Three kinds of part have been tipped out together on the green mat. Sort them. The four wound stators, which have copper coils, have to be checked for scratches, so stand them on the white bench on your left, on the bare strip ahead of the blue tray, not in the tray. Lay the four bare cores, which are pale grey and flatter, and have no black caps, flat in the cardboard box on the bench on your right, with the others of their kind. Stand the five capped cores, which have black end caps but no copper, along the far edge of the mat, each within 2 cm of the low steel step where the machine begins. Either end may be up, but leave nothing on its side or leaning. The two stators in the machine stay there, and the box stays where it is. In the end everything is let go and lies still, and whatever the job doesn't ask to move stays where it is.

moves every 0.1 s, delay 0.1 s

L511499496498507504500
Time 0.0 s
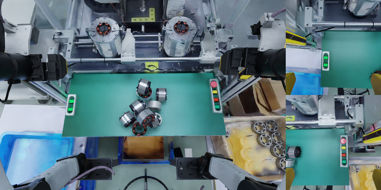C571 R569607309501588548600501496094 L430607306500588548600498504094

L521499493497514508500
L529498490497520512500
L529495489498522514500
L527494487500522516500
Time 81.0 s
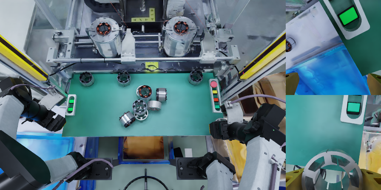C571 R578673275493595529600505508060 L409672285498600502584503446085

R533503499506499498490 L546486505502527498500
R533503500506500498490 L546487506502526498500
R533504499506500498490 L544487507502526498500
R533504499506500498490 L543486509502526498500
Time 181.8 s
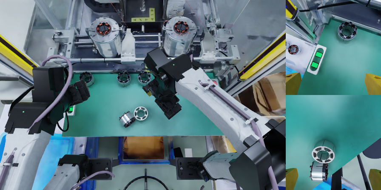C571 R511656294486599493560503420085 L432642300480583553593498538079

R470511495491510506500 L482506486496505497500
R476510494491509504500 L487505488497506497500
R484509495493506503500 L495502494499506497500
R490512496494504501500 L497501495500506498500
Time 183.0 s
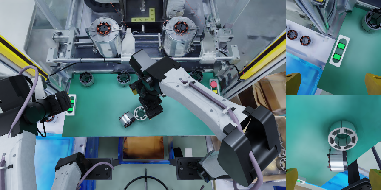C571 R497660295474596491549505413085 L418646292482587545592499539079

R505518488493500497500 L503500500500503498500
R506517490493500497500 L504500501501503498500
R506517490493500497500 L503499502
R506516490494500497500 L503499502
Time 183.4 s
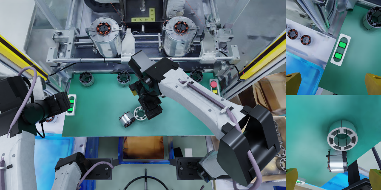C571 R496661294474596490549504413085 L418646291482588545593499538079

R506516490494500497500 L503499502
R505512492495500498500 L503499502
R503507495497500499500 L502499501
R501503498
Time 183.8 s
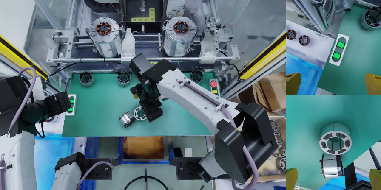C571 R498665292477596485549499413085 L418646291484588546593498536079

hold
hold
hold
R499511500500500500506
R498521499500500500506
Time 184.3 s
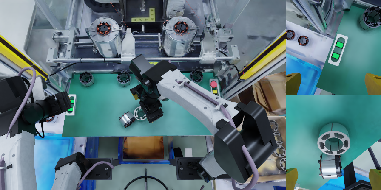C571 R498665292476596485549499413087 L418646291485588546593497536079

R498529496
R497529494
R497519495
R497515495
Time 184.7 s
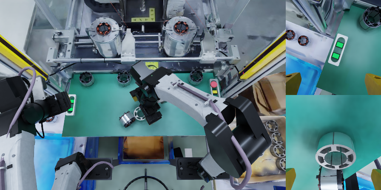C571 R497674292476596485549499413091 L418646291485588546593497536079

R496514497
R496515496
R497512495
R498509496
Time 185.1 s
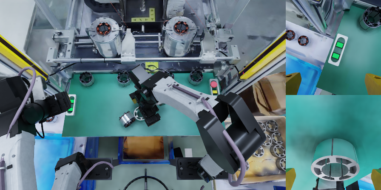C571 R496680291476596485549499413091 L418646291485588546593497536079

R497507497
R497508497
R497509497
R497509497
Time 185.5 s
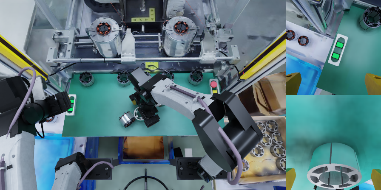C571 R496682291476596485549499413091 L418646291485587546593497536079

R498507497
R499504497
R499501498
R498500498
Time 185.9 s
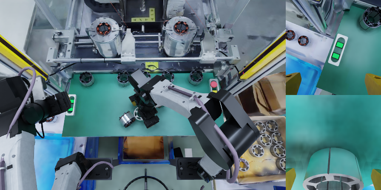C571 R495684290476596485549499413091 L418646291485587546593497536079

R498500499
R498500499
hold
hold
hold
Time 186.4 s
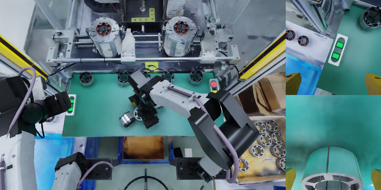C571 R495684290476596485549498413091 L418646291485587546593497536079

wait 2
R500500501500500500460
R500499501500500500460
R500499501500500500460
R500499501500500500460
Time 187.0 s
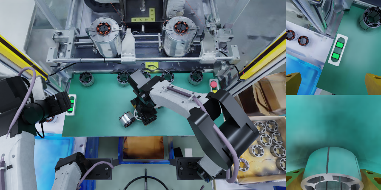C571 R495684290476596485549498413060 L418646291485587546593497536079

R500499501500500500460
R500499501500500500460
R499487507502500501490
R499475514504500503490
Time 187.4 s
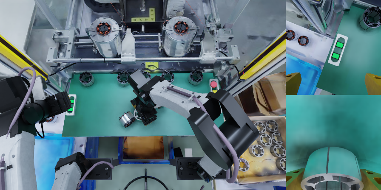C571 R495684289477596484549497413060 L418646291485587546593497536079

R503463519505500503490
R505453522506500504490
R517454520507501505490
R525459517509502506490
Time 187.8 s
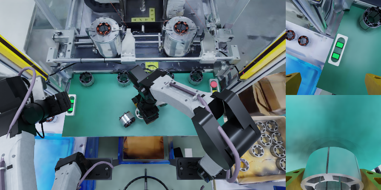C571 R499677291479596482548494413060 L418646291485587546593497536079

R533468509508502505490
R539477501506501504490
R544486492503501501490
R544489491502501501490
